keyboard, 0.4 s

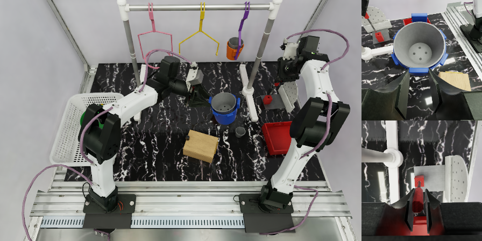R 427 688 617, -3 80 60, 100 0 5, 17. L 97 626 460, 96 16 -24, -24 1 -97, 30. Camera 850, -2 86 51, 100 2 0

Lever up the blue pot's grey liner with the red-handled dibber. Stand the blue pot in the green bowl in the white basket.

R> a2 f8 s1 x17 L> x30
